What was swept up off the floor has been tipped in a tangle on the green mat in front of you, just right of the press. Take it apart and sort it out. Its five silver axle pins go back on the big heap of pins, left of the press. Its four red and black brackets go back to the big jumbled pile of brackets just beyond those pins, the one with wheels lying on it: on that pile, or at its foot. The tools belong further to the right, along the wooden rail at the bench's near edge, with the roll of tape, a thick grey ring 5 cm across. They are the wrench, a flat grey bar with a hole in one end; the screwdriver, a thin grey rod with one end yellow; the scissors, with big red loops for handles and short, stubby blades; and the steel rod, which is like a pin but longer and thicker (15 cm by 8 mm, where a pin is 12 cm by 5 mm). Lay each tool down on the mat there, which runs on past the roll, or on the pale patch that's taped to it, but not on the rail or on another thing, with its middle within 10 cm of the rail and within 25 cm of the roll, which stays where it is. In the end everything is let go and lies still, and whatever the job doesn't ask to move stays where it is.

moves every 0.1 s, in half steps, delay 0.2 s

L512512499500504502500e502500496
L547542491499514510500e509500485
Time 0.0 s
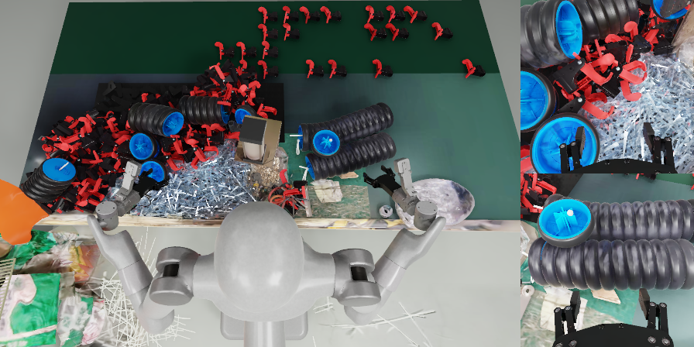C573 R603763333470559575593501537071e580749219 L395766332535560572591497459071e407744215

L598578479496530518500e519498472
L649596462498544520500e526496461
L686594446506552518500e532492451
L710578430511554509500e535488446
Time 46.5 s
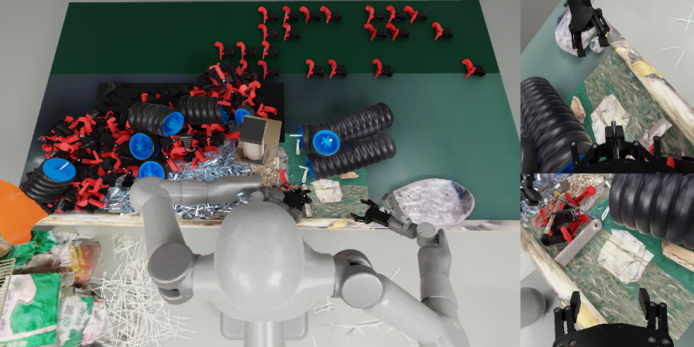C573 R592790302432556548565515574071e612709207 L540784308585552498464557426005e410716299

L296548570507496531496e402428463
L273534566505492532496e398420445
L266520550503490530496e401422429
L276506531500488526496e412430416
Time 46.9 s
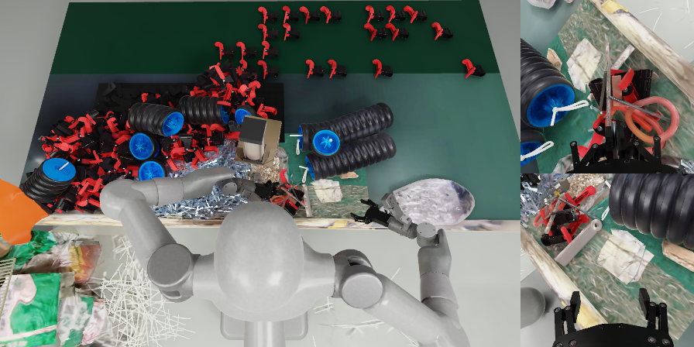C573 R592790302432556548565515574071e612709207 L500793321572569503453551428005e394704291

L302498511498486522496e427442410
L339492497498486516496e444456417
L386490489497490510496e461470431
L435492492498494504496e478484458
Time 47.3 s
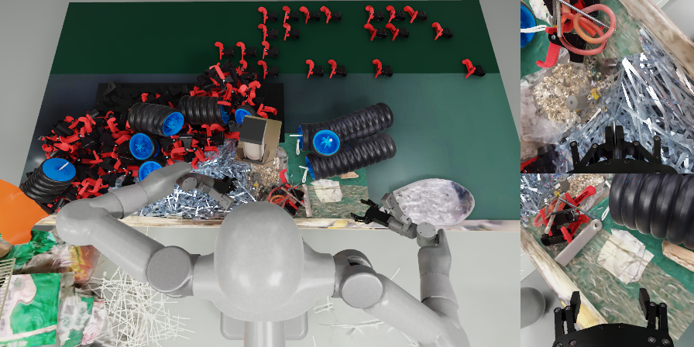C573 R592790302432556548565515574071e612709207 L459794323559580507452542423005e379692277

L478494498e492494483
L496498500
hold
hold
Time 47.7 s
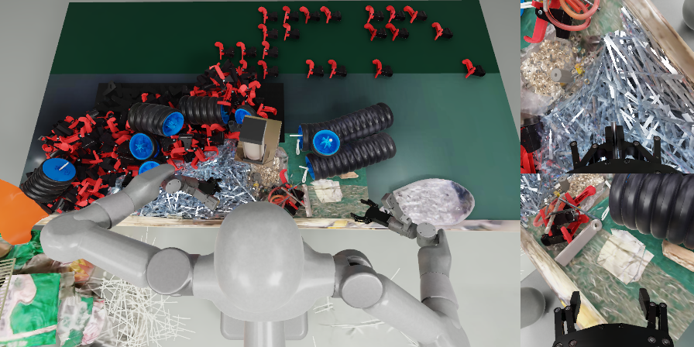C573 R592790302432556548565515574071e612709207 L451793322557582508454541421005e375690271

hold
L500526500500500500507
L500554500
L499552494
L499534494
L502524498
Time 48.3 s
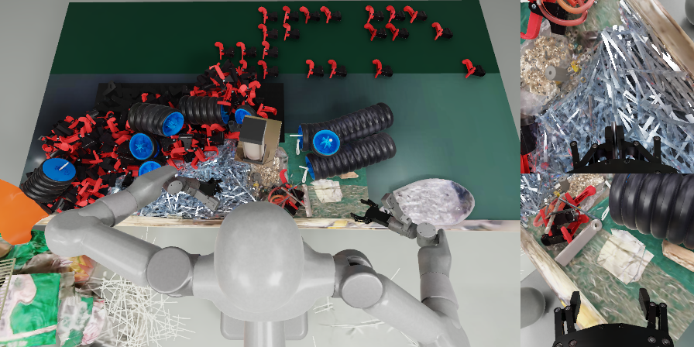C573 R592790302432556548565515574071e612709207 L451800323557582508454541421005e376691273

L502524498
L502516496500502500516
L500506498500502500516
L502502500500500500512
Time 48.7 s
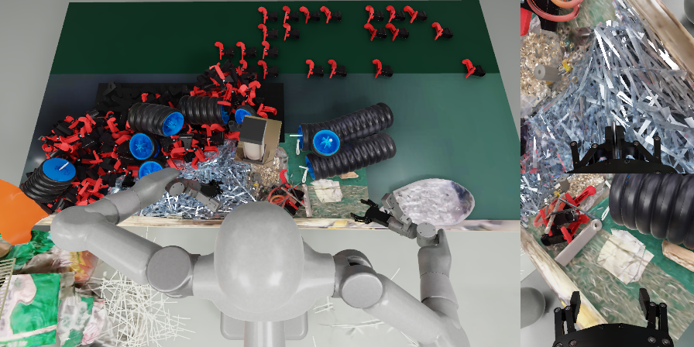C573 R592790302432556548565515574071e612709207 L450804322557582508453541422013e378693275

hold
hold
hold
hold
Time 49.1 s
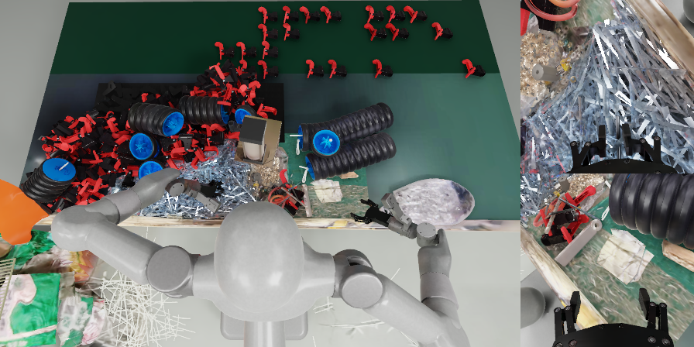C573 R592790302432556548565515574071e612709207 L451804322557582508453541422020e377692274

L496486498
L488470497
L482448500
L486436501
L493458507
L499484506
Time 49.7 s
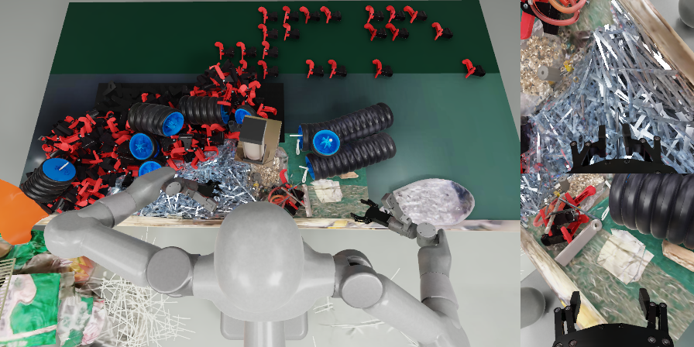C573 R592790302432556548565515574071e612709207 L448796321557582507453540421020e375690271

hold
hold
L496498502
L496498502
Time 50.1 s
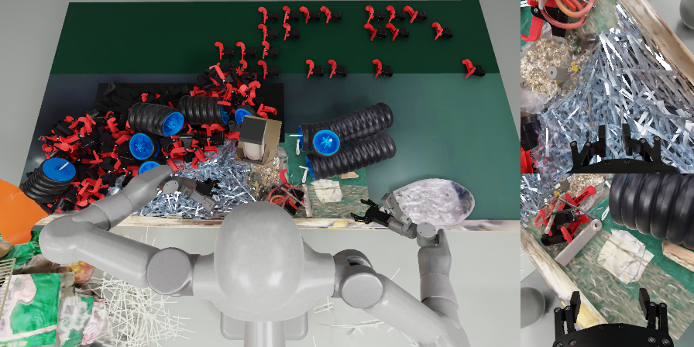C573 R592790302432556548565515574071e612709207 L448794322557582508453541422020e374689268

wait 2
L510498503500498498500e502502504
L543498508499492490500e505512514
L589500512500484480500e512526525
L625500508497476472500e519540534
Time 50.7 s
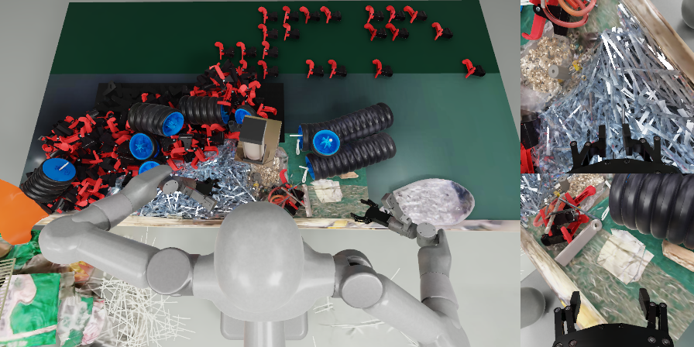C573 R592790302432556548565515574071e612709207 L451793323559580510457542420020e375691270

L649498500493468467500e526556538
L658500491489462465500e531572535
L657502479483458465500e539586526
L646504468477454468500e544598516
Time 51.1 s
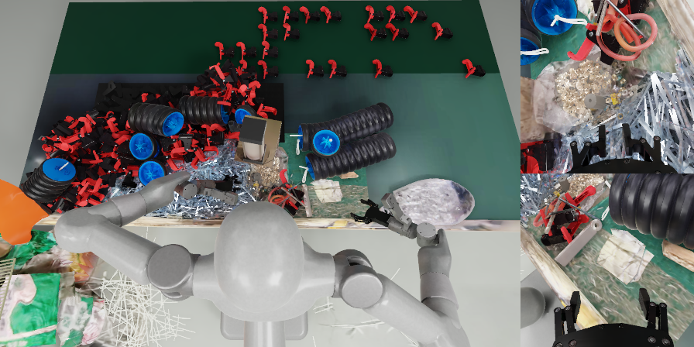C573 R592790302432556548565515574071e612709207 L483792326572563527494545411020e381704276

L626508456473452474500e546602502
L605510446470454481500e547602488
L587512440468460485500e548596473
L566510437469466489500e545584466
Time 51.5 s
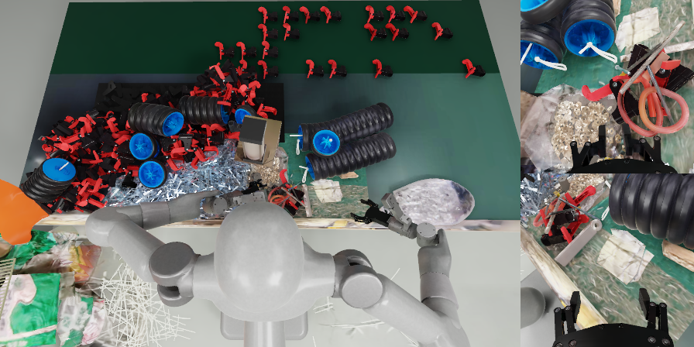C573 R592790302432556548565515574071e612709207 L504794321570558541530529409020e388720277

L549510441473472494500e539568464
L534506453480480498500e531552469
L521502470488488497500e518530480
L509500487496496498500e507512491
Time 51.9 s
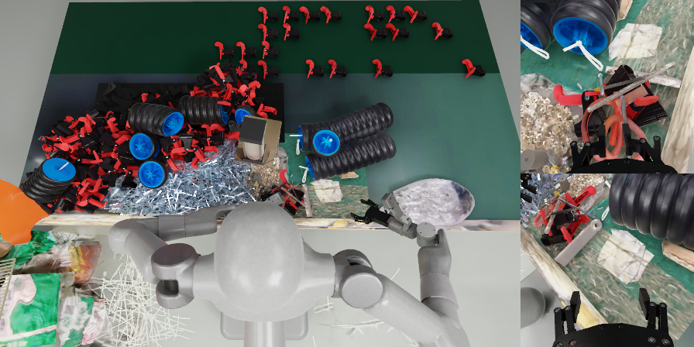C573 R592790302432556548565515574071e612709207 L514796310563564544551510414020e396734271

L504500496
hold
L504498498
L504498498
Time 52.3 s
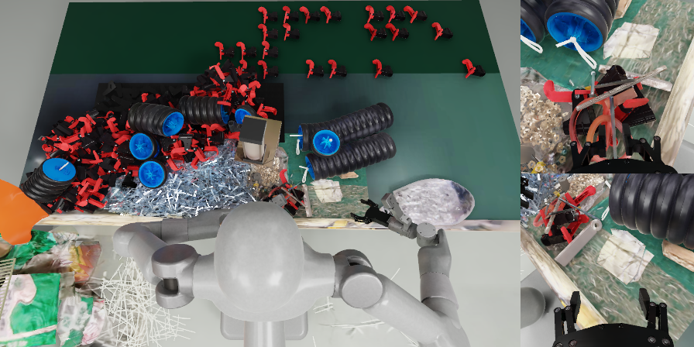C573 R592790302432556548565515574071e612709207 L515796308563564544551508415020e398737270

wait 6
L513514511498498498500
L526528520496496498500
L528530521
L526526518
L519522514
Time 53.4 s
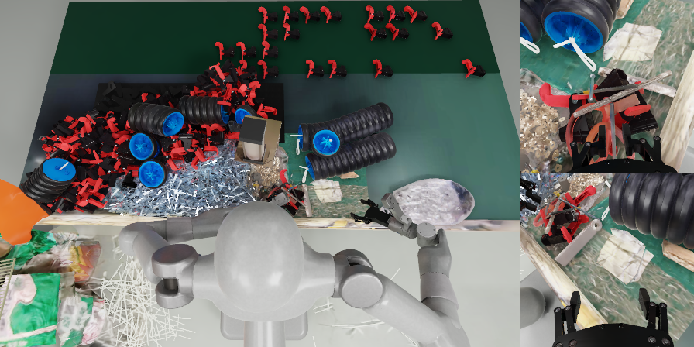C573 R592790302432556548565515574071e612709207 L520801312562565544553507415020e402739271

L515516513
L509508507500500500480
L502502504500500500480
L498500502500500500489
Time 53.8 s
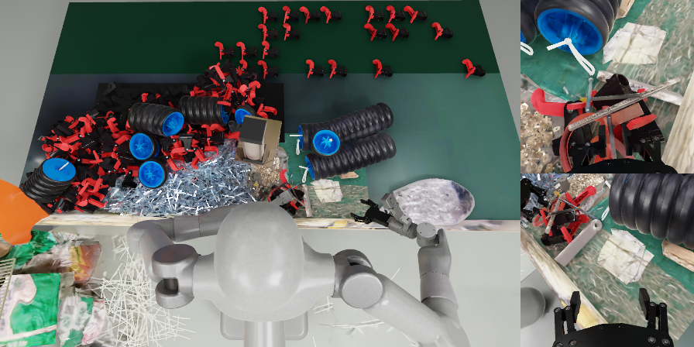C573 R592790302432556548565515574071e612709207 L523803313562565544553506415008e405741272

hold
hold
hold
L504486504
